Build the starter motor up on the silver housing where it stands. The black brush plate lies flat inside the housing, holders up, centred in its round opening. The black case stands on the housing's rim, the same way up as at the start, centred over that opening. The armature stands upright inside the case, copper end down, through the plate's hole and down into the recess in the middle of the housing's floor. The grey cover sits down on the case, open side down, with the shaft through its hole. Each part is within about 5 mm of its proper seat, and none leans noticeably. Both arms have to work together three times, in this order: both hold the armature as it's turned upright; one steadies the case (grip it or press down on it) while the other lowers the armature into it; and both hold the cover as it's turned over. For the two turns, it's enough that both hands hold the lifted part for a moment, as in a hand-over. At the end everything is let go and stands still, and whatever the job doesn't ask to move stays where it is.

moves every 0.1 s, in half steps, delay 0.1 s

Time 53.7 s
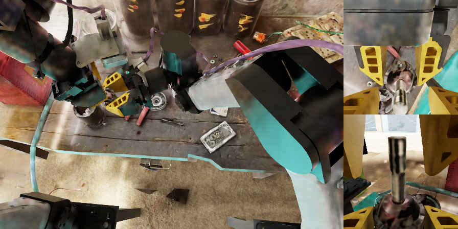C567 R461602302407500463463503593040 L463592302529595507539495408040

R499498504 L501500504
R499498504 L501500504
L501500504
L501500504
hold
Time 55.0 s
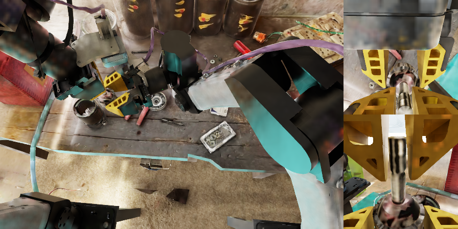C567 R461601302407500462462502593040 L463592303529595508539496408010

L501500498498500499490
L501500498498500499490
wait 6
R501528496488502490490 L507488504504500495490
R504556493478502483490 L512476510509502490490
R506554493478502483531 L512476510509502490490
R504554493478502483531 L512476508509502492490
R504554493478502483527 L512478508509502492490
R507552490479498486500 L508478509508502494490
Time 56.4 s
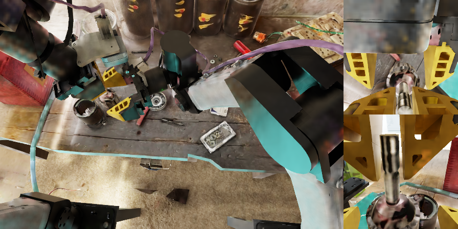C567 R461602302407500464464503593069 L464592303531595508539495408010

R508550488479498486500 L505478510510500495490
R508548486481496486500 L505480510509500497490
R508544486481496486500 L505480510509500497490
R517544491481496486500 L505480510509500497490
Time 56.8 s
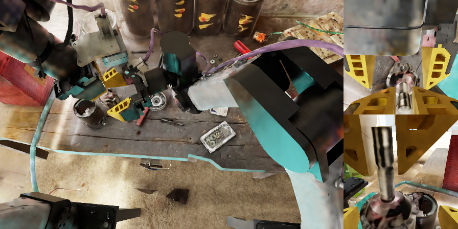C567 R461603303407501464464504593069 L464592303532595508539495408010

R529542494481496488500 L503480511509500497490
R549542502481498488500 L503480511509500497490
R567542507483502489500 L503480509509500497490
R555550506484516491510 L501474511509502497490
R531550495489528495510 L495470511509500497490
R477550479498550499506 L467460511508500500490
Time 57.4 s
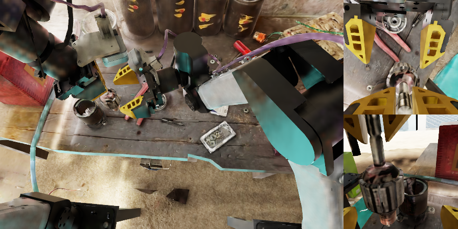C567 R468608307404502473473508596079 L464592303532595508539495408010

R437550475506568502500 L441452516508498502490
R418546474510574503500 L408448516507498506490
R425544486510574503500 L392456512502500509490
R466542511504558499500 L408470502498504508490
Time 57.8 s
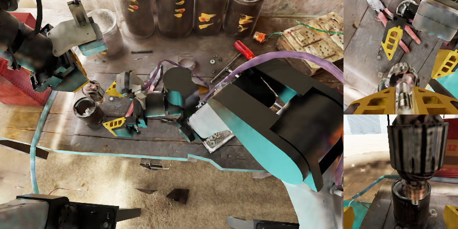C567 R456611300400500498498503600079 L454586306530594513545498411010

R501544525499540496500 L432482499494510507490
R521538527498526493500 L466488494494514505490
R523536515498514493500 L485488494496514505490
R520540502497508491500 L495490494499512504490
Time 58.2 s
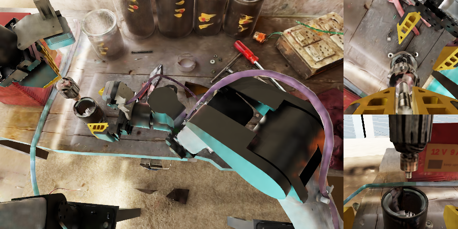C567 R451612302402497517517500598079 L444585306528595511546497411010

R520542497495502490500 L494490498499508504490
R519544493495500488500 L494490500501506504490
R519544491495500488500 L494488500501506504490
R519544493495500488500 L494490500501506504490
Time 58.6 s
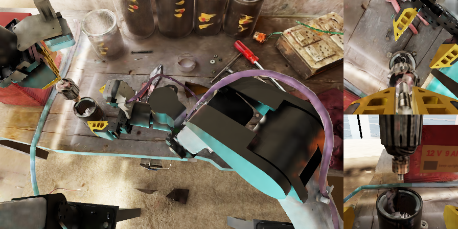C567 R451611302402496519519500598079 L444585306528595511545497411010

R517544492495500490500 L494488500501506504490
R517544491495500490500 L494490500501506504490
R517542491495500490500 L494490500501506504490
R517544491493500489500 L494490500501506504490
R517544491493498489500 L494490500501506504490
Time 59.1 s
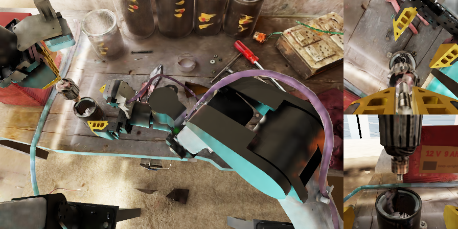C567 R451611302402496519519499598079 L444585306528595511545497411010

R517544491493498488500 L494490500499506504490
R517544491493498488500 L494490500
R517544491493498489500 L494496500
R517544491493498489500 L494500498
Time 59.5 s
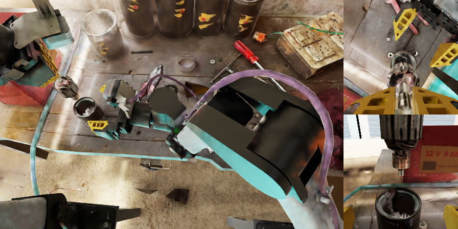C567 R451611303402496519519499598079 L444583306528595511543498410010

R517544491493498488500 L494500498
R517544491493498489500 L496500501
R517544491493498489500 L496500501
R517544491493498488500 L496500501
R517544491493498488500 L494500500
R517544491493498488500 L494500500
R517544491493498489500 L496500501
R517544491493498489500 L496500501
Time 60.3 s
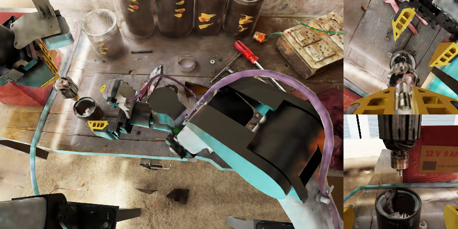C567 R452612302402497519520499598079 L444583306528595511543497410010

R514538489495498490500 L494500500
R511536491495498490500 L496500501
R511536491495498490500 L496500501
R511534491494498492500 L496500501
R511534491494498492500 L496500501
R505536491494498492500 L496502501499500502490
R500538494494498492500 L496506501
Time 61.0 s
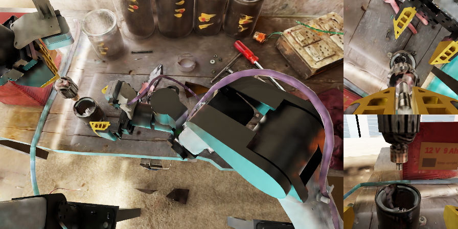C567 R452613302402498520520500598079 L444583306528595510543497410010

R488542497494498492500 L498512499502500501490
R477542501496498493500 L501520498
R463534506498498493500 L501528498502500499490
R455530505498498493500 L502534499505500497490
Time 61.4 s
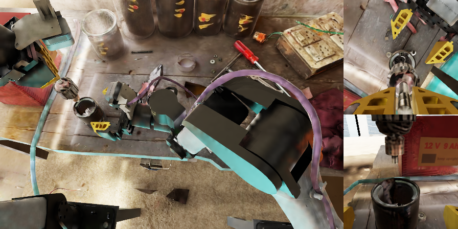C567 R450615304402498521521500598079 L444585305528596508543495410010

R454530501496496493500 L503530503507500496490
R457532498494496492500 L502524507511500497490
R468536497493498489500 L502516509513500498490
R476536497493498489500 L502512507513500498490
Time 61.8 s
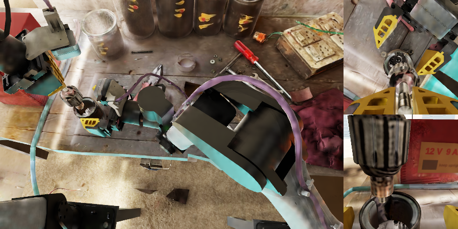C567 R444615306402496520520499598079 L444590304529596506543493410010

R483534493493498489500 L502506507511500497490
R490534493493498489500 L503502505511500497490
R493534489493498489500 L503500505511500497490
R493532489494498492500 L503500503509500497490
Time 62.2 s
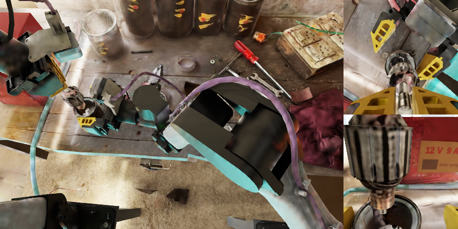C567 R443615306402498521521500598079 L444591305528596508543495410010

R493530489494496492500 L504500501509500497490
R493528489494496492500 L504498501509500497490
R493528489496496493500 L504498501509500497490
R493528489496496493500 L504498501509500497490
R493528489496496493500 L504498501509500497490
R493528489496496493500 L504498501509500497490
R493528489496496493500 L504498501507500496490
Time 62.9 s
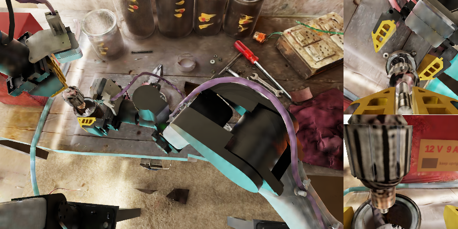C567 R443616307402498521521500598079 L444591305528595509543496410010

R495526490496496493500 L503498505
R497518491497498495500 L503500505
R498506493 L503502505
R499502496 L503502503
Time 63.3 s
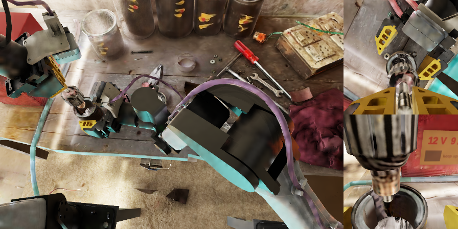C567 R442619306402501520520501598079 L444591305529595511543497410010

hold
hold
hold
hold
hold
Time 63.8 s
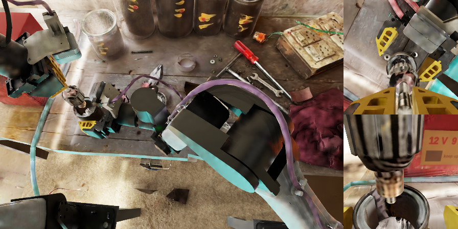C567 R442619305402501520520501598079 L444591305530595511543497410010

hold
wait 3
R500500494
R498500487
R500502487498498499492
